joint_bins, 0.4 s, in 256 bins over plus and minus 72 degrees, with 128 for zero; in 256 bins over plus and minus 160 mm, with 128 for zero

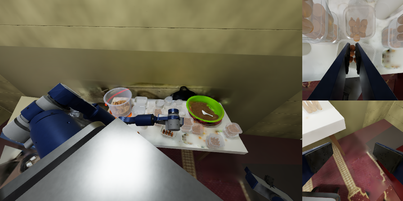R joints -102 78 101 -102 24 46 -13, 569 -378 24, 72 3 -69, 3 -100 -2, 86. L joints -108 -96 148 -94 8 106 -84, 501 192 88, 30 15 -94, 47 -88 0, 10. Torso joints 644. Base. Head 39 45. Camera 103 37 768, 55 44 -71, 62 -79 -1

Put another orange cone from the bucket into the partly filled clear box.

128 128 128 128 128 128 128 255 131 129 127 132 131 121 133 17 128 128 128 128 128 128
